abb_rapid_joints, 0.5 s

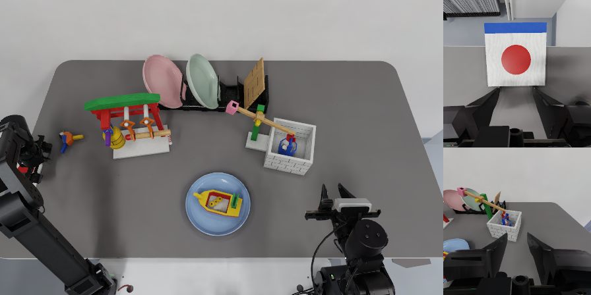R joints 5 12 22 -27 1 1, 229 -298 189, 94 3 -34, 2 -100 -1, 39. L joints 33 123 92 -49 -10 -56, 349 570 14, 0 25 -97, 100 -1 0, 63. Camera -3 -9 880, 45 -1 -89, 0 -100 1
T_ROB_R: MoveAbsJ [4.6,11.7,21.8,-27.1,1.1,1.3], vmax, fine, tool0;
T_ROB_R: g_MoveTo 39.3;
T_ROB_L: MoveAbsJ [32.8,122.5,91.5,-49.3,-10.0,-55.9], vmax, fine, tool0;
T_ROB_L: g_MoveTo 63.0;

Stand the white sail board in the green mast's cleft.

T_ROB_R: g_MoveTo 39.8;
T_ROB_L: MoveAbsJ [33.3,121.0,93.9,-53.2,-9.1,-55.4], vmax, fine, tool0;
T_ROB_L: g_MoveTo 60.7;
